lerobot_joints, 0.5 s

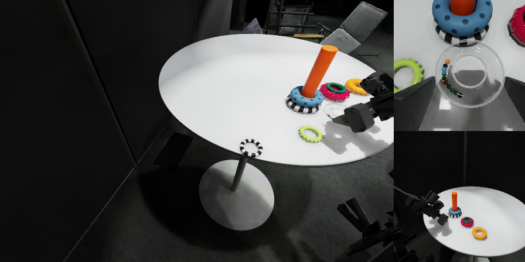R joints -5 110 58 0 -4 -6, 456 -25 48, 62 2 -78, 4 -100 1, 78. Camera 275 527 407, 63 -29 -72, -43 -90 -1
{"j1.pos": -4.7, "j2.pos": 109.9, "j3.pos": 58.3, "j4.pos": -0.2, "j5.pos": -4.0, "j6.pos": -5.6, "grip.pos": 91}

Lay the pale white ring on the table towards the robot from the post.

{"j1.pos": -4.6, "j2.pos": 113.6, "j3.pos": 56.0, "j4.pos": 5.9, "j5.pos": -4.0, "j6.pos": -5.8, "grip.pos": 78}
